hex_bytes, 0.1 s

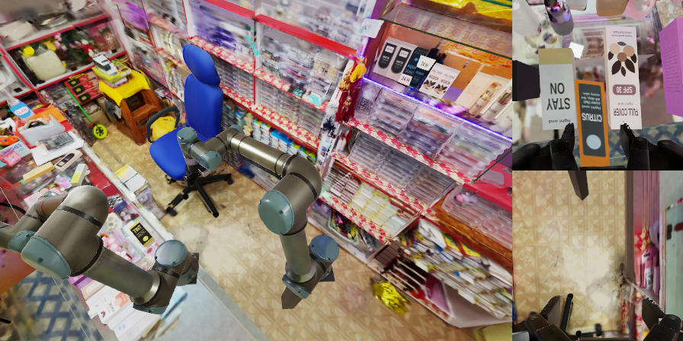R -237 1003 681, 4 100 -3, -69 0 -73, 87. L -865 1115 369, 8 99 6, 66 -1 -75, 53. Camera 1201, 2 80 60, 100 -3 0

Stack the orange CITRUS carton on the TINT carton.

8008008008008008000007997FE7F880F7B97D5408
